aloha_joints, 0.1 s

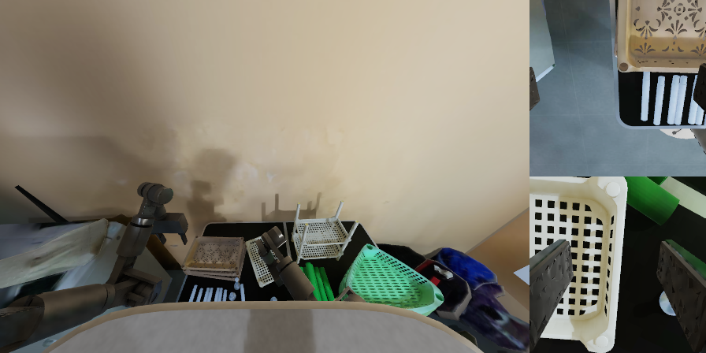R joints 129 -114 -113 -52 -19 99 94, 413 -68 105, 12 -25 -96, -89 -45 1, 49. L joints -118 -87 106 -108 -12 134 -20, 474 431 292, -1 2 -100, -1 -100 -2, 94. Torso joints 414. Base. Camera 54 -2 947, 83 0 -56, 0 -100 0
[-2.059, -1.518, 1.845, -1.883, -0.213, 2.346, -0.355, 1.00, 2.247, -1.998, -1.978, -0.913, -0.332, 1.723, 1.635, 0.52, 0.414, 0.000, 0.000, 0.000]

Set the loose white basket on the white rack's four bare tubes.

[-2.059, -1.518, 1.845, -1.883, -0.213, 2.346, -0.355, 1.00, 2.301, -2.016, -2.008, -0.800, -0.279, 1.688, 1.765, 0.51, 0.414, 0.000, 0.000, 0.000]
